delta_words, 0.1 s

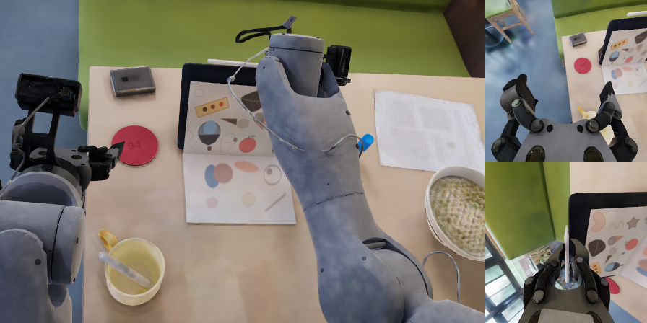R 222 673 591, 13 73 67, 7 66 -74, 7. L -101 618 350, 0 58 82, 100 0 1, 121. Camera 840, 20 85 48, 97 -23 0

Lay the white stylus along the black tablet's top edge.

R left 2 down 2 away 2 cw 1 tipright 1 close 7
